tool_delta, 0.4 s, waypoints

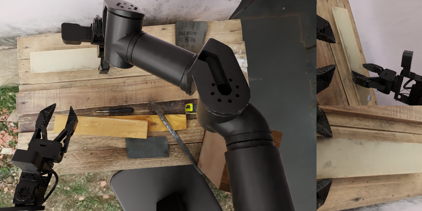R -218 734 232, -41 91 -3, -7 0 100, 78. L -297 628 44, 8 43 90, 97 16 -17, 44. Camera 758, 0 100 8, 100 0 0

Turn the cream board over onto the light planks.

R516482446500533508459 L500500500500500500501
